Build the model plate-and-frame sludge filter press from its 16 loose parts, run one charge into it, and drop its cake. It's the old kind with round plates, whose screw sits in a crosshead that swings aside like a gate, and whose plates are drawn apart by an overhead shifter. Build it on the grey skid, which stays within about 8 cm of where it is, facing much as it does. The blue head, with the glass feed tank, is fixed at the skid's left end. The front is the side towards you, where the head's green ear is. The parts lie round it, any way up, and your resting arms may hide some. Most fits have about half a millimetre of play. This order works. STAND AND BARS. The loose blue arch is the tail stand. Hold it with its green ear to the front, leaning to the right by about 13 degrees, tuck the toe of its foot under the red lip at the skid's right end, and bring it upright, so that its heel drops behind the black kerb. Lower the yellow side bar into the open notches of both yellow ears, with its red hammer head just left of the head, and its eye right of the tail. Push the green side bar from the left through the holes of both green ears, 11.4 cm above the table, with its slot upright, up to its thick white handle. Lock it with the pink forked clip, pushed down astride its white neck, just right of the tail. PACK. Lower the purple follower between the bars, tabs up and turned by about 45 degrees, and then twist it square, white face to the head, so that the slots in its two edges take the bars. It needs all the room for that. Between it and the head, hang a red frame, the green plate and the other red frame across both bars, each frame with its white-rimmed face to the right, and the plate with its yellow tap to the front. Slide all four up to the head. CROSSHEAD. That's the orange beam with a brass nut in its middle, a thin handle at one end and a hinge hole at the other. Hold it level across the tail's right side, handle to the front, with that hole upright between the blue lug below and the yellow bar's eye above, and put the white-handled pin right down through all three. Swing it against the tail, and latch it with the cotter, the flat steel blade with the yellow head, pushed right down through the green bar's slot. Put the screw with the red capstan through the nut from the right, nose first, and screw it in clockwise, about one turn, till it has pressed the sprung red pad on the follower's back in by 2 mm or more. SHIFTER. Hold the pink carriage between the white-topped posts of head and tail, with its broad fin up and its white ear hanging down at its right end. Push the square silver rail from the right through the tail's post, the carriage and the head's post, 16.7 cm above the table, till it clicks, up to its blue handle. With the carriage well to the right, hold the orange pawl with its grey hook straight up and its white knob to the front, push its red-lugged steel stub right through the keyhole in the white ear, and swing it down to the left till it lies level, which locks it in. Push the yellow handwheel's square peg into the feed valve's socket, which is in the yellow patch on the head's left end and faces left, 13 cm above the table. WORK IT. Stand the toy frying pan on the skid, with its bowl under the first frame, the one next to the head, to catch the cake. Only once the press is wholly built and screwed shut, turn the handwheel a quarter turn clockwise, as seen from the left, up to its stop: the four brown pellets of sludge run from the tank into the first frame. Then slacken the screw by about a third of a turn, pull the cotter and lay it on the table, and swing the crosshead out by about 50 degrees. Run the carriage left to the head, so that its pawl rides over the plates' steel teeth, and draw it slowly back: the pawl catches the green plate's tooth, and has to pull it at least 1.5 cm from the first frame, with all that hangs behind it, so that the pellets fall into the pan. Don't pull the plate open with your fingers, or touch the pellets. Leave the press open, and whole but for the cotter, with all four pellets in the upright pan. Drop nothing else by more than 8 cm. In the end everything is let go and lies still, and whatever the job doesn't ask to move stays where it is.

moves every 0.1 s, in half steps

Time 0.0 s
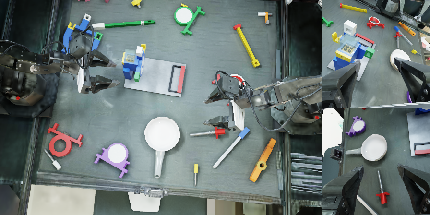C577 R532717296422562492511527596063 L469714325590543502519464409063

R496482515503506495500 L506490489497504505500
R495466529507512493500 L513482478495510509500
R499442541516514485500 L518472473493512509500
R506428548521512480500 L516468475495510509500
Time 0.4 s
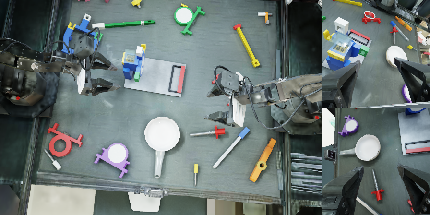C577 R533713301427568500518519597063 L470713321587548495516462409063

R531424539523502468500 L512452460493518517500
R552428532522496460500 L508440440492526528500
R571438515515488455500 L493438446505534532500
R582446503511482454500 L478444453513538532500
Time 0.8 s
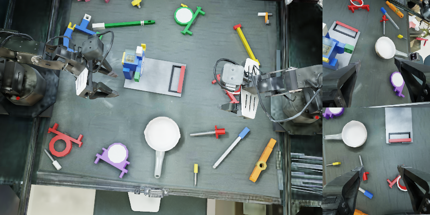C577 R544703305446584508515500599063 L469706313575563481509462408063

R588454492505476455500 L463454472520534533500
R591460487502474453500 L453462483524532535500
R583464486499474460500 L441464500526528536500
R576468483496474464500 L433468511527524538500
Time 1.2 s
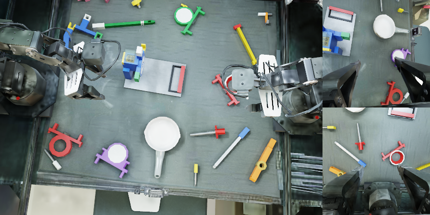C577 R560698303471596504498495600063 L460702311554582479499476403063

R562472486495478472500 L425468525527520540500
R553476487494482477500 L420470531527516542500
R537478490495486485500 L422470533525512539500
R527482491496490488500 L428472532522510535500
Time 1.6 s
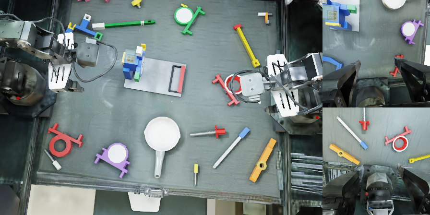C577 R569695302485599499486498599063 L446699316529595489495490401063

R513486496497494494500 L440472528519506527500
R504490497 L447474525516504524500
R498492498 L461476519511502518500
R496492499 L470480515508502513500
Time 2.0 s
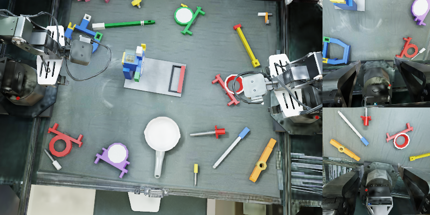C577 R571695301487599499484499599063 L437697321513599497494498400063

R496492499 L483484507505502507500
R498494498 L494488501
L502488500
L504488497
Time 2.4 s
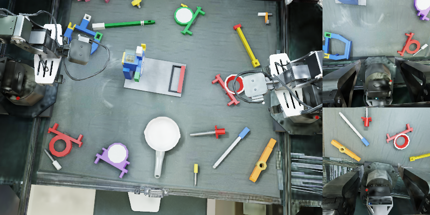C577 R570694301486599498484500599063 L435696322510599499494499400063

L504490497
L504490497
L504492497
L502496498
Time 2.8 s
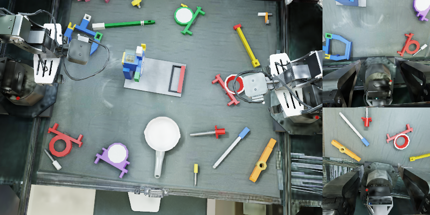C577 R570694301486599498484500599063 L435695321511599499493499400063

hold
hold
hold
L515506518500486500474
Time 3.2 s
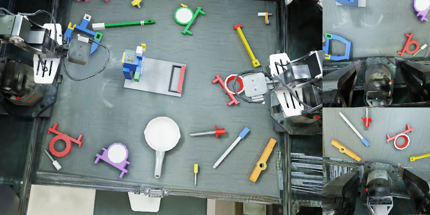C577 R570694301486599498484500599063 L436695321511599499493499400057

L528514536503474504474
L543526566505454505486
L553536587506444509500
L551548613506434511500
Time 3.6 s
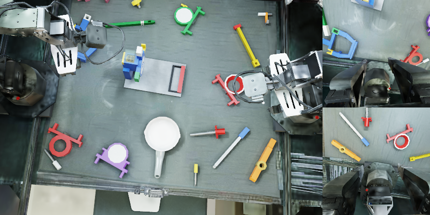C577 R570694301486599498484500599063 L443700332507600504519502402038

L548556630506428511500
L534564642506426511500
L520566647506428511500
L500568646506430511500
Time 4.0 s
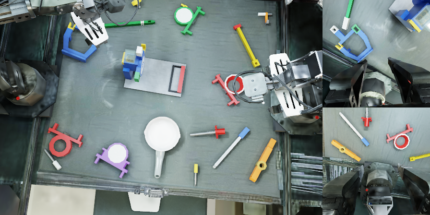C577 R570694301486599498484500599063 L449712356496600508558508419038

L487570642506434511500
L470574639504436512500
L459576634504438510500
L451572618503446508500
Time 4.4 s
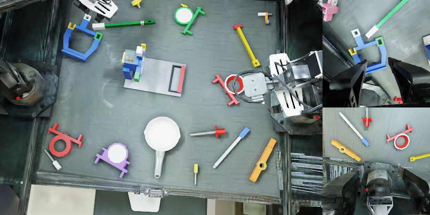C577 R570694301486599498484500599063 L446724377487599506581514443038

L448568600503454508500
L452560575503464506500
L457554558503472506500
L467546536502482502500
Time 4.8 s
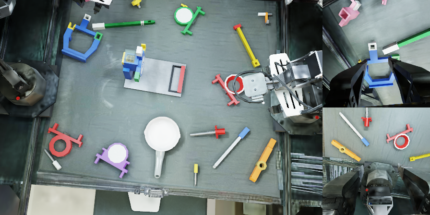C577 R570694301486599498484500599063 L438737393481598504592519465038

L475540518502490500500
L483524505
L484512499
L485504496
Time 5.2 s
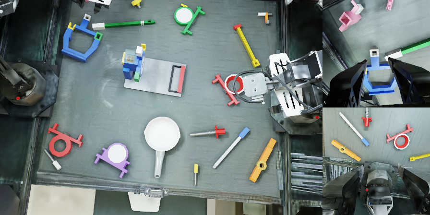C577 R570694301486599498484500599063 L437741394482598504592518466038

L486500498
L486500498
L486500498
L488500498
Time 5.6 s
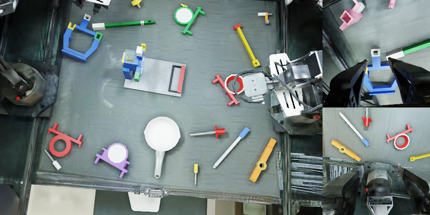C577 R570694301486599498484500599063 L436741394481598504592519467038

L494496499
L498496498
L500494500
L500494500
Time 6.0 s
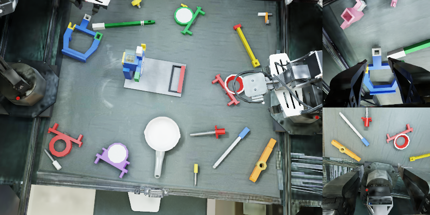C577 R570694301486599498484500599063 L436742394481598503593519468038

L500496500
hold
hold
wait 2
L496514501
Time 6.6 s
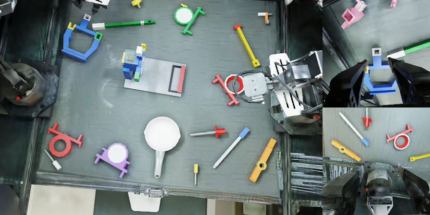C577 R570694301486599498484500599063 L436741394481598504593519468038

L494528503
L492540503
L490546502
L490546500
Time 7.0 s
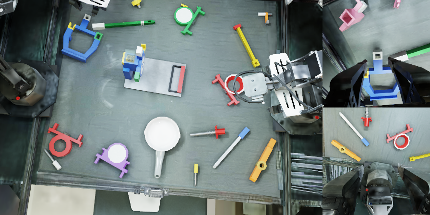C577 R570694301486599498484500599063 L434746395482598505593518468038

L494532499
L496530499
L496528499
L495530497
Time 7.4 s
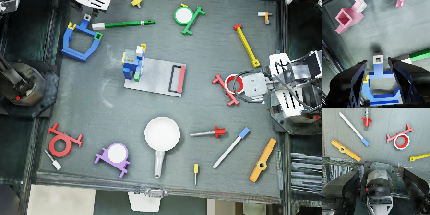C577 R570694301486599498484500599063 L434749395482598505593518468038

L494530499
L496526499
L493524497
L495526497
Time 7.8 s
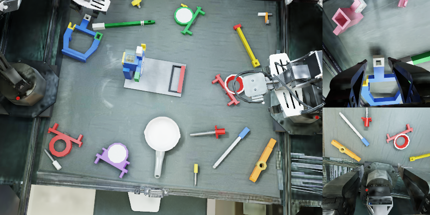C577 R570694301486599498484500599063 L433751395482598505593518468038

L495522497
L495518497
L495514497
L498512498
L497512496
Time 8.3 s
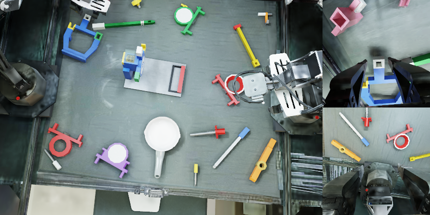C577 R570694301486599498484500599063 L433753395482598505593518468038

L498512498
L498508498
L500504500
hold
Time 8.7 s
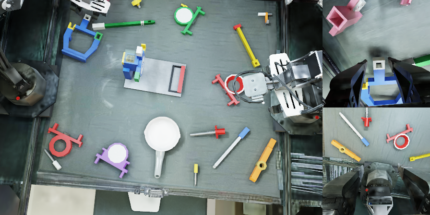C577 R570694301486599498484500599063 L433754394481598504593519468038

hold
hold
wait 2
L500500500500500500462
L500498500500500500462
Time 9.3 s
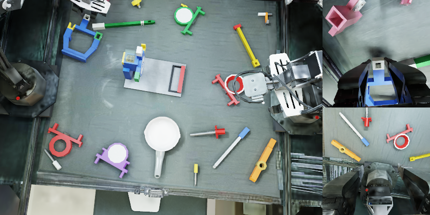C577 R570694301486599498484500599063 L433754394481598503593519468023

L500500500500500500477
L502500500500500500479
L500500500500500500479
L500500500500500500479
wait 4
R479490506510490498464 L500476498
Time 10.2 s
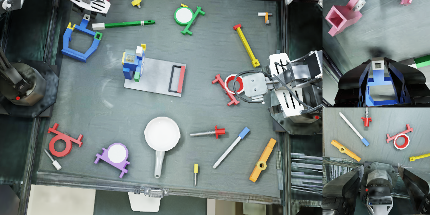C577 R570694301486599499484499599057 L432754394481598503593519468022

R459484511520480497464 L498452498
R427470514532466497477 L487418484504498499490
R405458514540456497495 L477394471
R379452506550448498500 L484374454505508493490
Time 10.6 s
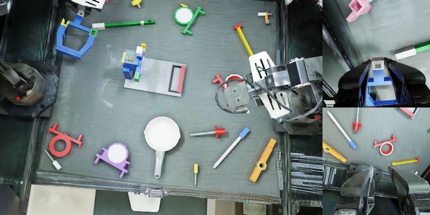C577 R559690304488598512467484593027 L430744392480598504593520470022

R362448499556444497500 L496364438504516489490
R355450479560442496500 L548372447509530478490
R353454468562444496500 L593384460511540470490
R358460449562446496500 L627396473515546465490
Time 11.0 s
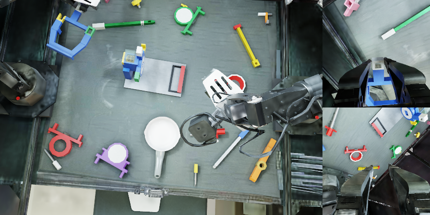C577 R534682302483590541437458565027 L435723384491599509589512457022

R362464436564448495500 L642402477516548463490
R379472429558456496500 L645406472514548463490
R397478428552462497500 L646404466514548463490
R419492451543472501500 L643406456514546463490
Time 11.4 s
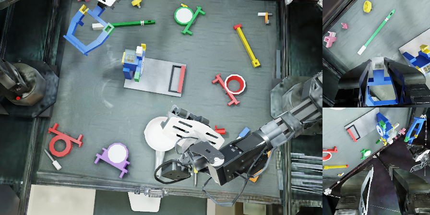C577 R511680290471572564420445526027 L459707380515597517575500434022

R434500470535478502500 L644410450514546463490
R457506497519486503500 L638410441512546464490
R474506516509494505500 L635410433512546464490
R491496518503498506500 L629406422512544464490
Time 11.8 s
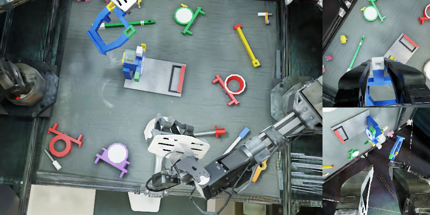C577 R501684286465562570418444509027 L485691369542589517551492414022

R499492516 L624406415512544464490
R504488510 L616402402510544464490
R504486510 L606400395510542462490
R504488510 L596402385510542462490
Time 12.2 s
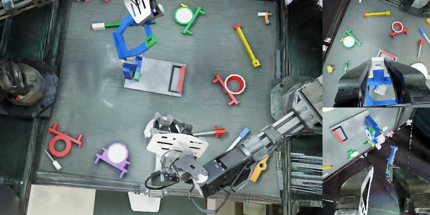C577 R501684287465562570418444508027 L503676353562578509526490404022

R506486509 L587404376510540462490
R503486508 L575414364508540462490
R505486505 L565422353508540460490
R505486505 L541460366505530467490
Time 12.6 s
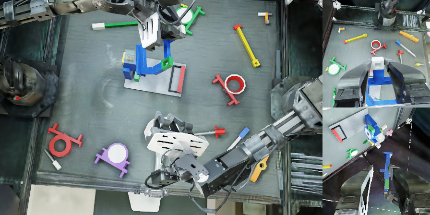C577 R501683288464561571418443508027 L516664331577564497502492400022

R502492502 L518496377504522475490
L493530410502512486490
L479538437500506490490
L477530459501504492490
